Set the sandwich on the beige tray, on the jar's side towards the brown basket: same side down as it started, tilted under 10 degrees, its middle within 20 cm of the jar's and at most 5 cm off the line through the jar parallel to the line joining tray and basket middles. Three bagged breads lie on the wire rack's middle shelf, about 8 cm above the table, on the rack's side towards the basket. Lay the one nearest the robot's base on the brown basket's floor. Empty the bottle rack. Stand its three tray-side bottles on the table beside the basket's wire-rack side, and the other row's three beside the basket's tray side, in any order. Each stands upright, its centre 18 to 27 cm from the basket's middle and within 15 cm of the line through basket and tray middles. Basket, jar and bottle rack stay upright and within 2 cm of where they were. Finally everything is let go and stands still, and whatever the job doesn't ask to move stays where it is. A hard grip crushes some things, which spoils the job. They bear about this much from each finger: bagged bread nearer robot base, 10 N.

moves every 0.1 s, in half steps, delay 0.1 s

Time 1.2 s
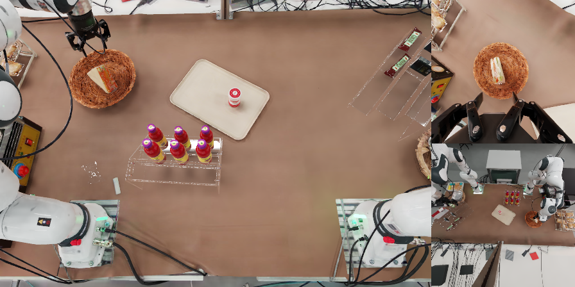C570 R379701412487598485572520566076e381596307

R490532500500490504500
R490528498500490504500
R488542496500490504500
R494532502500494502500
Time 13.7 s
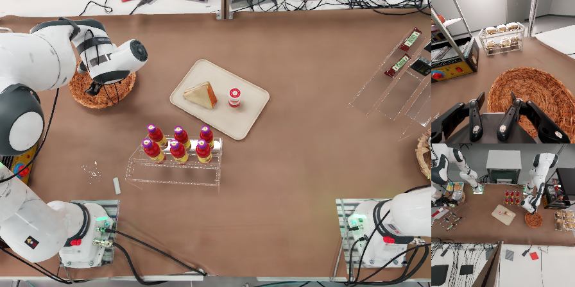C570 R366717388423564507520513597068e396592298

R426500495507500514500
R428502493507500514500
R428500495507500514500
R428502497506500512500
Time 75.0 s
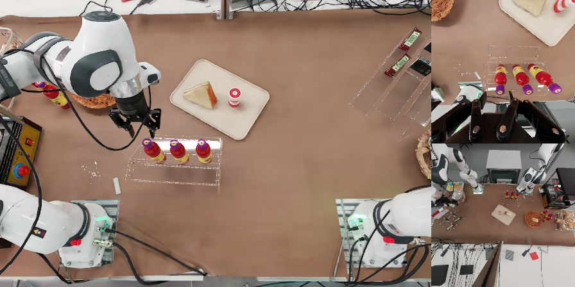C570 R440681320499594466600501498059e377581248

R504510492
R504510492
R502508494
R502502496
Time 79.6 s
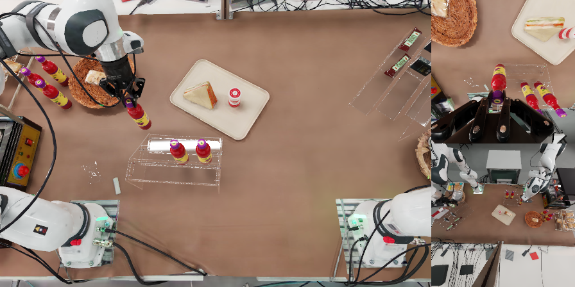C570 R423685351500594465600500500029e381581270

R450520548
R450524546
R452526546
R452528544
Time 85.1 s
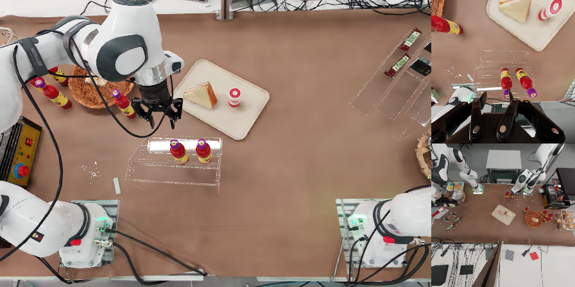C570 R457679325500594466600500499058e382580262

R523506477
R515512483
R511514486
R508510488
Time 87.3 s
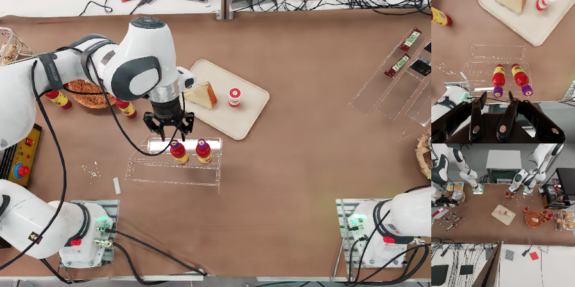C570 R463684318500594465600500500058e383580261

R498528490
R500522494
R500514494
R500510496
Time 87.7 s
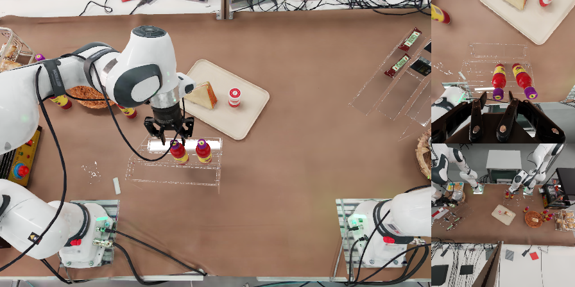C570 R462688316500594465600500500058e383580261

R500512496
R500514498
R500516496
R502512498
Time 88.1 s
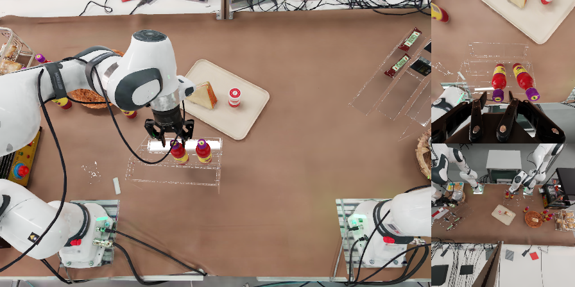C570 R462690316500594465600500500058e383580261

R502506498500502500460
R502504500500502500460
R502504500500500500460
R500502502500500500460
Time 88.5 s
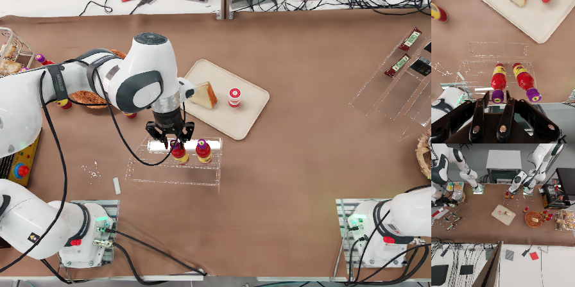C570 R462691315500594465600500499035e383580261

R500502502500500500465
R500502502500500500471
R500502502500500500471
R500458502500500500471
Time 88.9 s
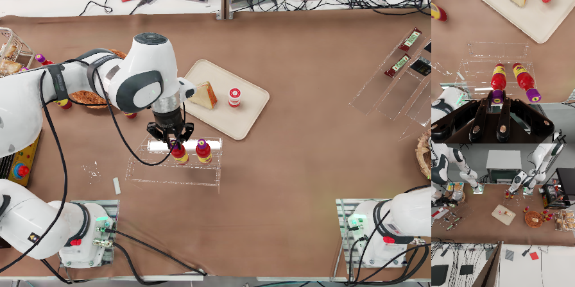C570 R462691315500594465600500500029e383580261

R500412502
R487402522
R475430539
R470486561
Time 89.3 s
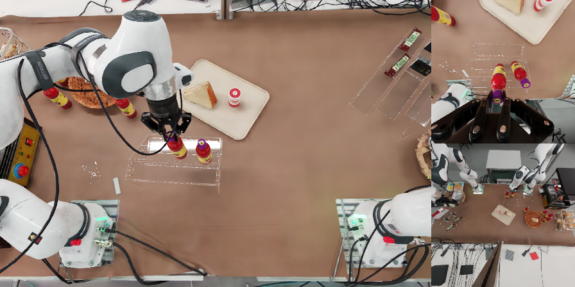C570 R460676320500594466600500500029e382580259

R472502565
R470504563
R468506561
R470510561
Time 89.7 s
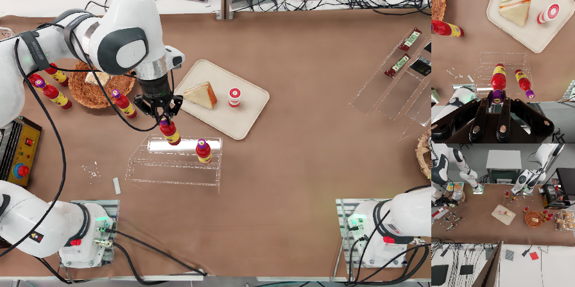C570 R454677333500594466600500500029e384581266

R472516561
R474518563
R472516563
R472516561
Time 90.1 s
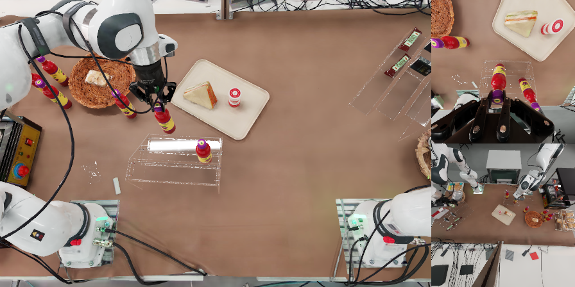C570 R448682346500594465600500500029e386582274

R472518561
R472518561
R472518561
R472516561
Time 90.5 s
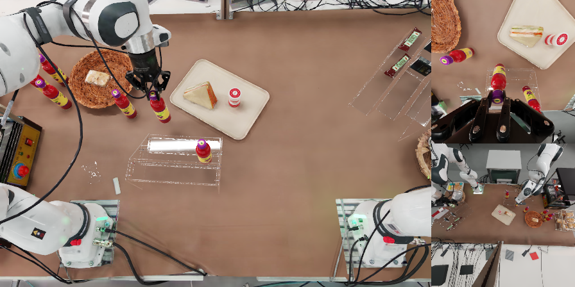C570 R443686357500594465600500500029e388584282

R472516563
R472518563
R472520563
R474518559
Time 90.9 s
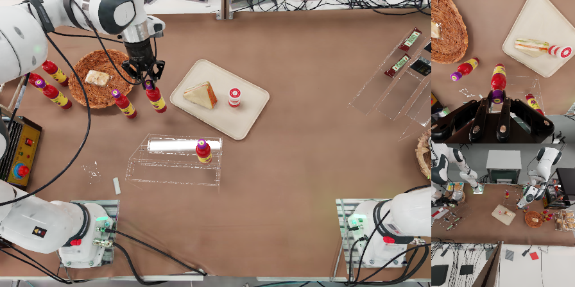C570 R436691370500594465600500500029e389588291

R474518559
R472522559
R472528557
R474530555
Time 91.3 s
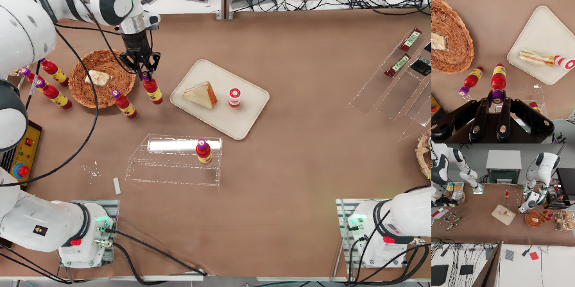C570 R430697384500594465600500500029e391593301

R487514534
R491514526
R491518520
R487526526
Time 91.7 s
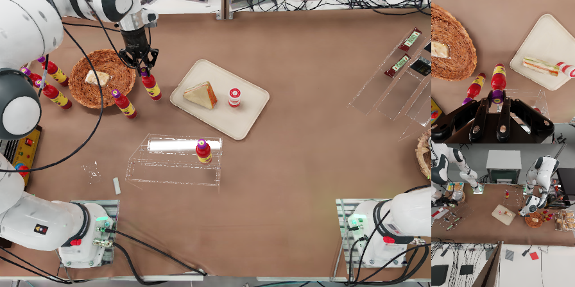C570 R427702390500594465600500500029e391597307

R491520520
R496510510
R498508504
R498514504
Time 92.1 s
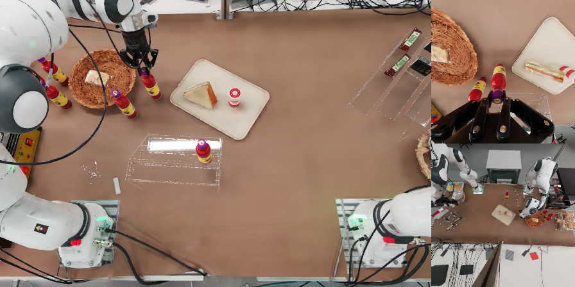C570 R426707393500594465600500500029e392600310

R498514504
R498508504
R498506502
R500510500
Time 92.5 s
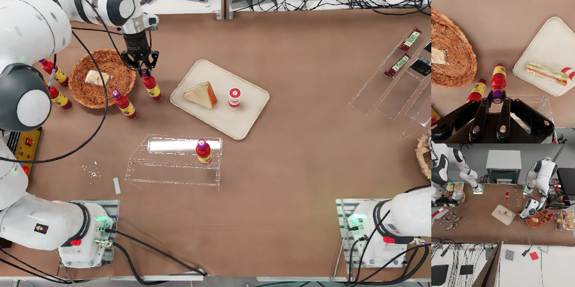C570 R426710394500594465600500500029e392601311

R500510500
R500504500
R500504500
R500504500
R500504500
R500504500
R500504500
R500504500
R500504500
R500504500502500500529
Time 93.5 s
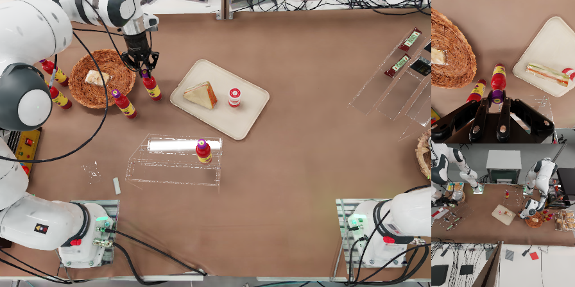C570 R426710394500594465600500500029e392601312

R500504500502500500529
R500480500502500500529
R500450498500500502522
R513414482500500502512
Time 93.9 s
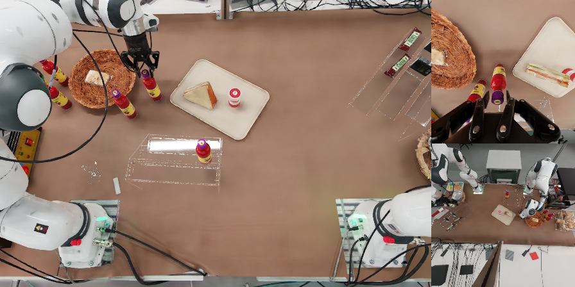C570 R426707394500594466600500500055e392599310

R525406463
R540438447
R542468444
R542488444
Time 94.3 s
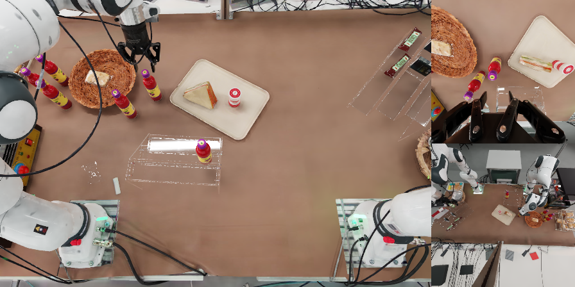C570 R433694385499594466600501499058e391594302

R544482446
R542474444
R542476444
R542480446
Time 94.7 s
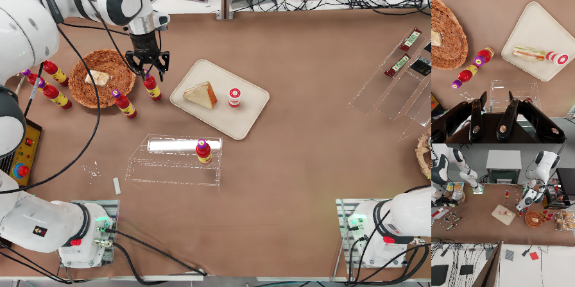C570 R441691375499594466600501499058e391590296

R544480446
R544478444
R542480444
R542480446
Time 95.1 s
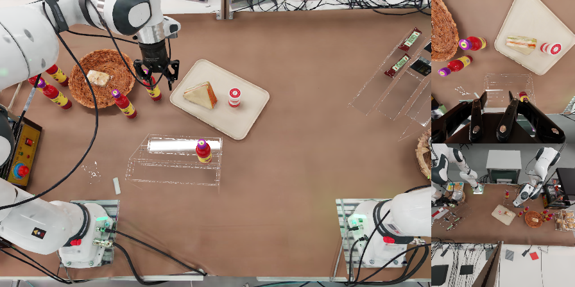C570 R450687364499594466600501499058e392587289

R542480446
R544478446
R542478444
R542478444
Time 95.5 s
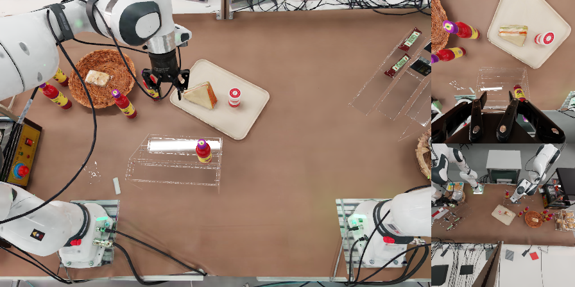C570 R459683353499594466600501499058e392585284

R542480444
R542480444
R542480444
R542484444
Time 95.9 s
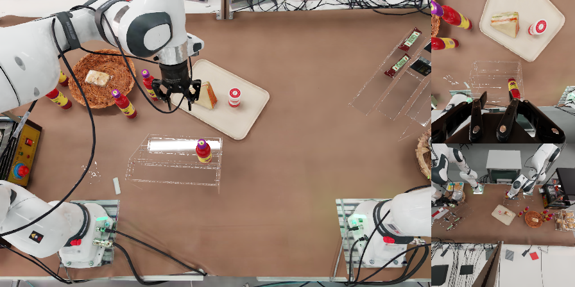C570 R469679340499594466600501499058e392584278

R542490444
R544494444
R542498448
R534500453
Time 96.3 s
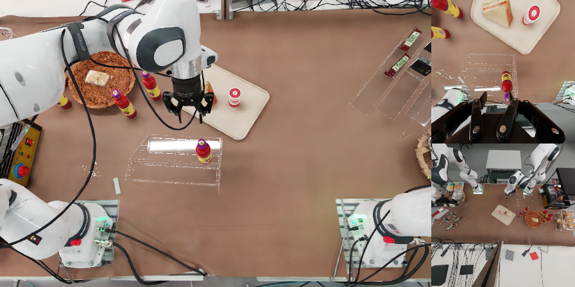C570 R478678329499594466600501499058e392583275

R525502465
R517508473
R513510478
R509512480
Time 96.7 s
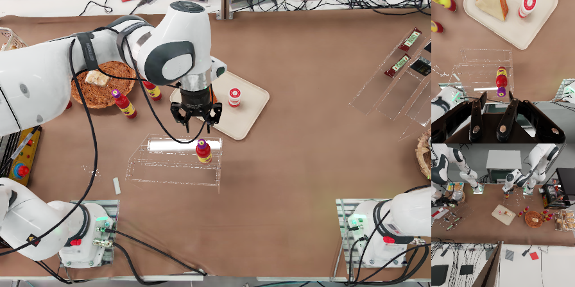C570 R482680323499594466600501499058e393583274

R509508484
R506506488
R506506488
R506506488
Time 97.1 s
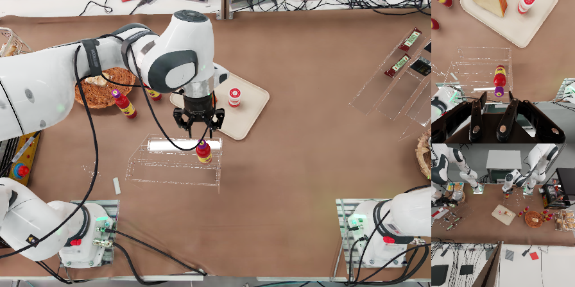C570 R483682321499594466600501499058e393583274

R506504490
R502504492
R500504496
R500502496
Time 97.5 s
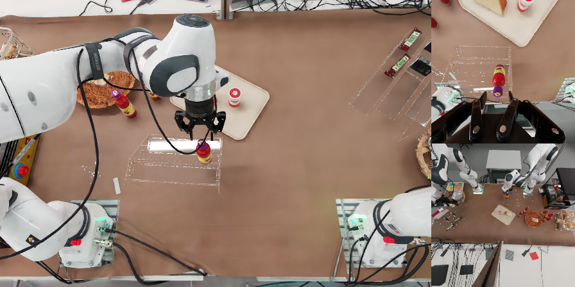C570 R484683319499594466600501499058e393583273

hold
R502498498
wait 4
R498510494
R498520492
R496526490
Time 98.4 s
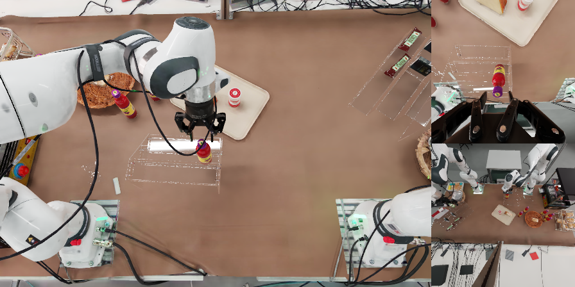C570 R484685318499594466600501500058e393583273

R498520494
R498516496
R500510498
R500510496
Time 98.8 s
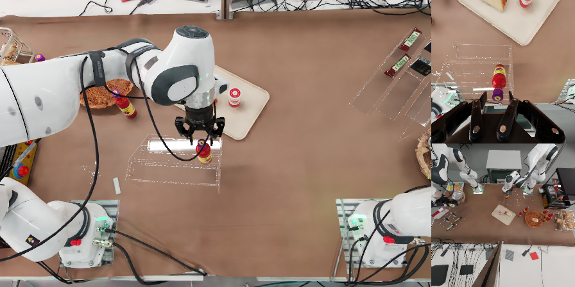C570 R484689317499594466600501500058e393583273

R500512496
R500516494
R502512496
R502504498500500498460
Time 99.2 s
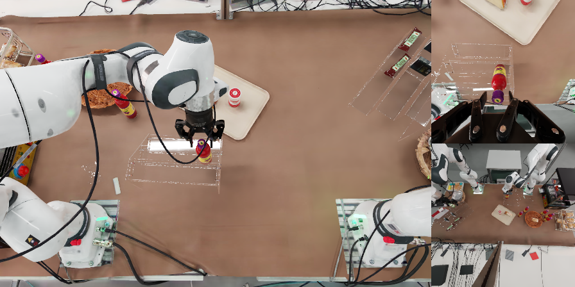C570 R484691316499594466600501500058e394583273

R500502500500500498460
R498502500500502500460
R498502502500502500460
R500500502500500500465
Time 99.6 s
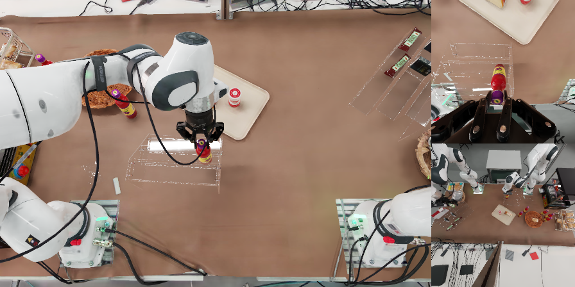C570 R484691316500594466600500499029e394583273

R500500502500500500471
R500500502500500500471
R500456502500500500471
R500410502
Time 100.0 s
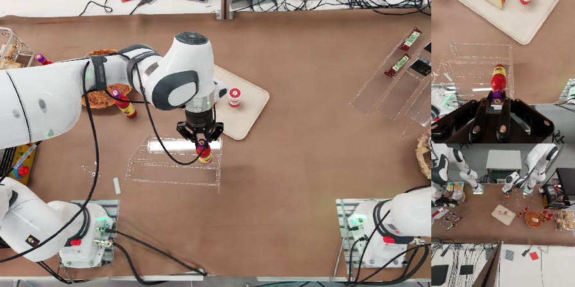C570 R484690316500594466600500500029e393583273

R479402515
R459434528
R448490544
R450504548
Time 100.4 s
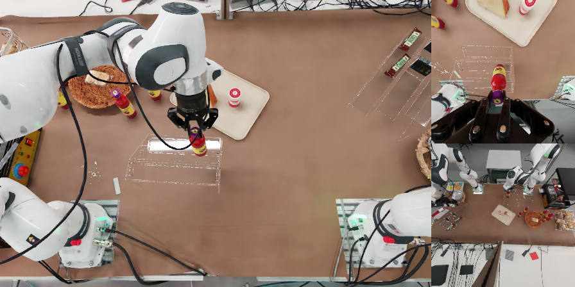C570 R477676322500594466600500500029e389582270

R448506544
R446510544
R446514544
R448518542
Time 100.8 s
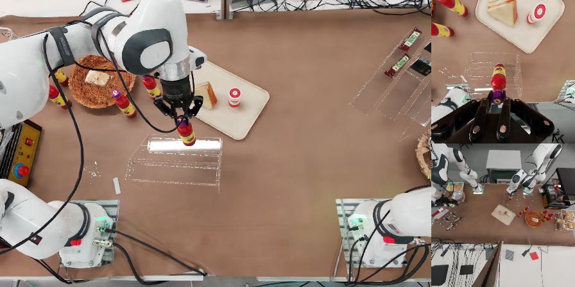C570 R467678332500594466600500500029e388582271

R450520544
R450522546
R450522546
R450520544
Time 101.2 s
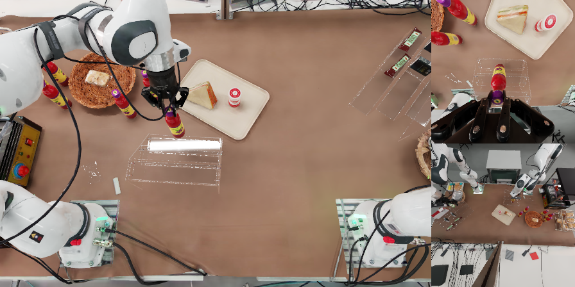C570 R456682341500594466600500500029e387582274

R450520544
R450522544
R450522546
R450522546
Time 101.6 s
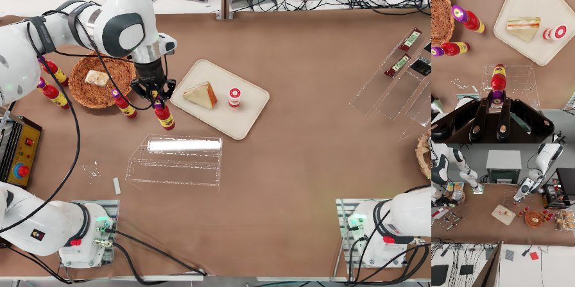C570 R447686350500594466600500500029e387583277

R452518546
R452520544
R452522544
R452522546
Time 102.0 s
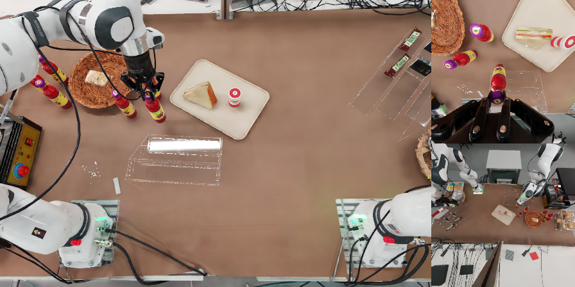C570 R436691359500594466600500500029e387584282

R452524546
R454528544
R454532542
R461534539
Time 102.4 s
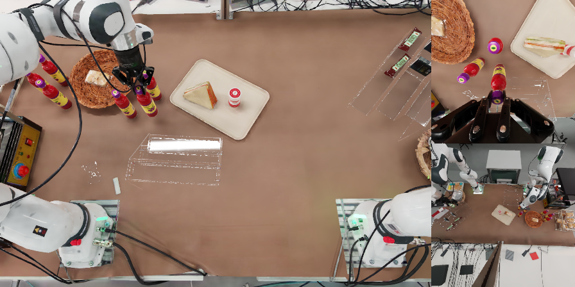C570 R425698369500594466600500500029e387586289

R469532531
R477526521
R485524513
R492522510
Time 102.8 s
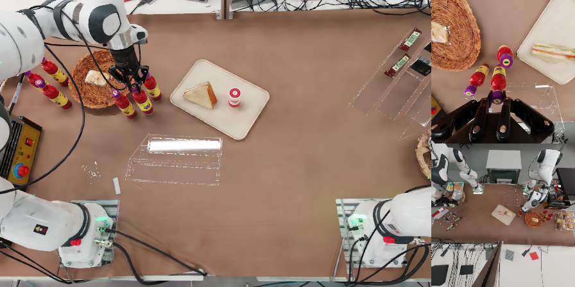C570 R419704374500594466600500500029e387589294

R496522508
R496518506
R494512504
R496506502
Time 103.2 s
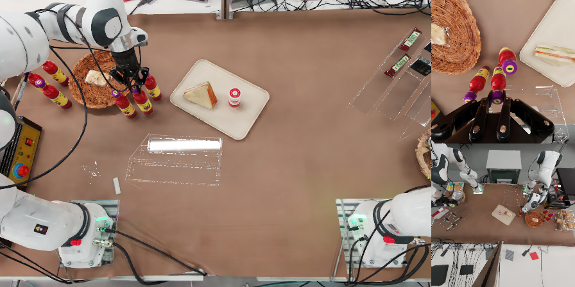C570 R419708375500594466600500500029e387590296

R498508500
R500512500
R500514500
R500510500
